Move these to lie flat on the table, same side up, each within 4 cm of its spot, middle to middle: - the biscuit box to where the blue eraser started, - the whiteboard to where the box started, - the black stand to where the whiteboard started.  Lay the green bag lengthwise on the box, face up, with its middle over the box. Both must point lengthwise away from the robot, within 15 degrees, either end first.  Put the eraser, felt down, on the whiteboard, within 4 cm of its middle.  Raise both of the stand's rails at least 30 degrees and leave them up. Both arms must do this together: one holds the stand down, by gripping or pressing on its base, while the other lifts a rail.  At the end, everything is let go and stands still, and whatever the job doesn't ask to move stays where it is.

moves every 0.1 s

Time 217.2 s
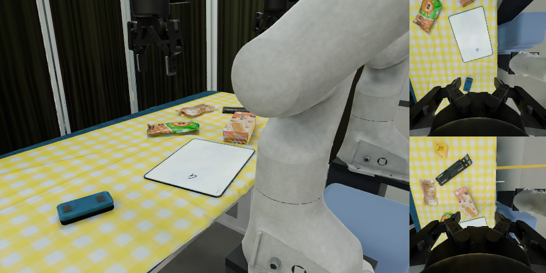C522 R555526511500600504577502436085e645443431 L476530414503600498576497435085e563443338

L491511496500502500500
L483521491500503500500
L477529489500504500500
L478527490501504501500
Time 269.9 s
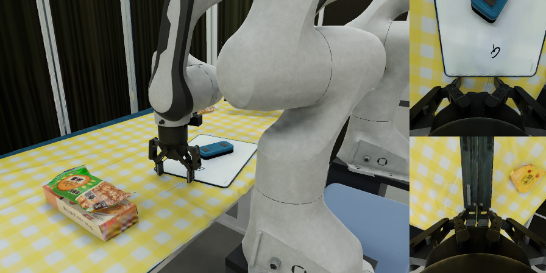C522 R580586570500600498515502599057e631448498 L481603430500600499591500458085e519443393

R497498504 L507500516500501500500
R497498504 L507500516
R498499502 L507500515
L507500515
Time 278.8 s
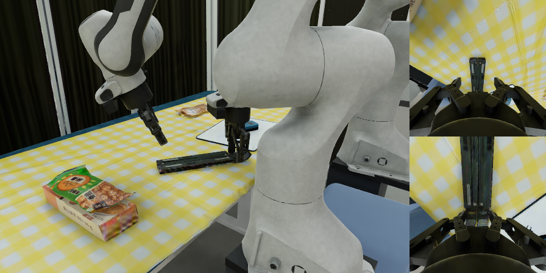C522 R525601459500600499470501595057e584445438 L472579443541590512469501595085e519441386

R500502501
hold
hold
L500512500
L499523500
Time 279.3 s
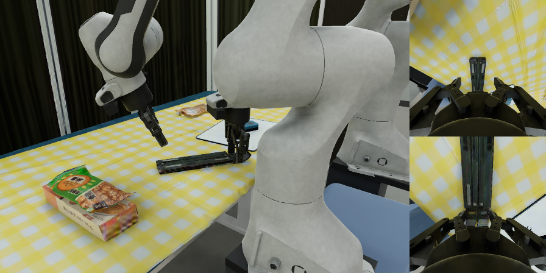C522 R525601459500600499469501595057e583445438 L472582442542590513470501595085e519442388

L498530500
L499525501500501501500
L499515502
L499512501
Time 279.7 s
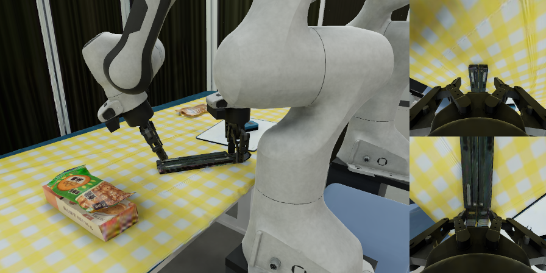C522 R525601459500600499470501595057e583445438 L472591442541590512470501596085e516446397

L499511501
L499511500
L499509500
L499507501
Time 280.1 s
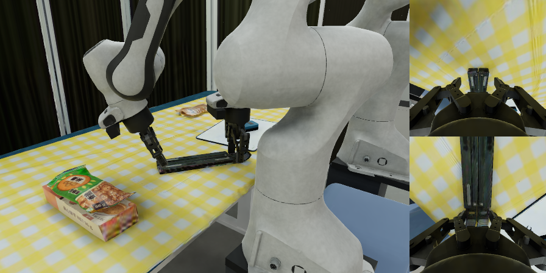C522 R525601459500600499470501595057e583445438 L472595442541590512470501596085e515448400

L499507501
L499507501
L499507501
L500504501
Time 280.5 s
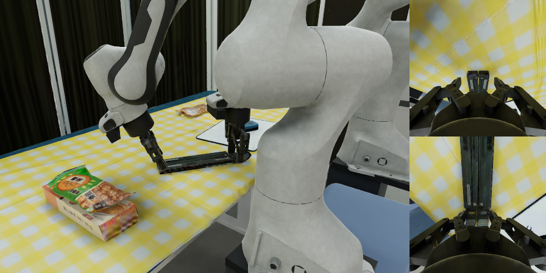C522 R525601459500600499470501595057e583445438 L472598442541590512470501596085e515450402

hold
L500499500500500500460
L499499500500500500460
L499499500500500500460
